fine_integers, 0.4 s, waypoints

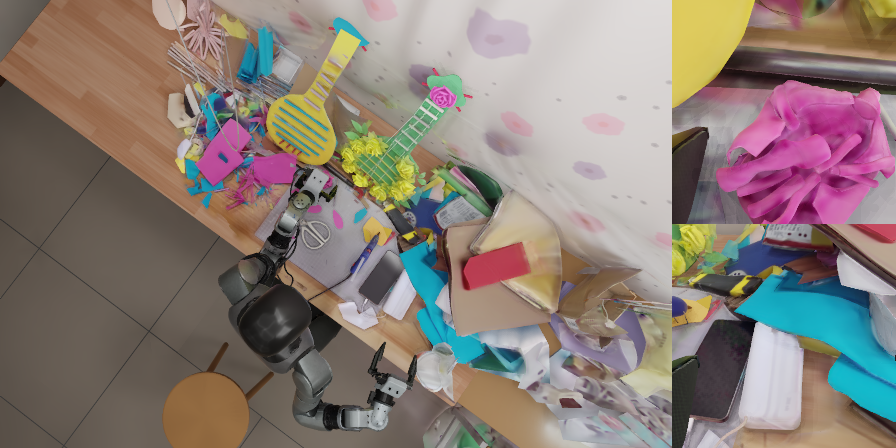R 175 -274 185, 88 40 -26, 40 -91 -6, 82. L 352 228 22, 72 16 -67, 22 -98 0, 82. Camera 219 21 1373, 5 6 -100, 74 -67 0
17475,-27373,18495,-22447,-4153,-16947,8180,35159,22761,2196,-27770,-3081,-12351,8180

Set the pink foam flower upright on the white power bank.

17471,-27371,18496,-22449,-4154,-16945,8180,35177,22722,2213,-27739,-3076,-12391,6278
